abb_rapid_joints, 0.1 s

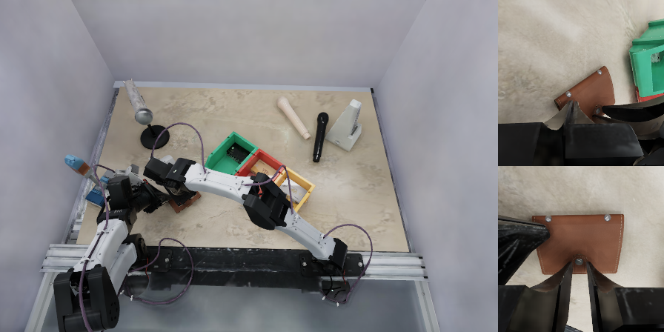R joints 67 142 129 -59 10 26, 205 185 32, 27 22 -94, 65 -76 1, 20. L joints 10 46 9 -10 26 -35, 212 249 28, 69 -32 -65, 29 -70 65, 0. Camera -164 -41 950, 48 1 -88, 2 -100 1
T_ROB_R: MoveAbsJ [67.5,142.1,129.4,-59.1,10.4,25.6], vmax, fine, tool0;
T_ROB_R: g_MoveTo 19.5;
T_ROB_L: MoveAbsJ [10.1,45.6,8.6,-9.6,25.6,-35.0], vmax, fine, tool0;
T_ROB_L: g_MoveTo 0.0;

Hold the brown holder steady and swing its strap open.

T_ROB_R: MoveAbsJ [69.6,129.4,104.1,-36.3,16.1,25.2], vmax, fine, tool0;
T_ROB_R: g_MoveTo 5.2;
T_ROB_L: MoveAbsJ [9.7,45.2,9.1,-13.1,24.7,-34.7], vmax, fine, tool0;
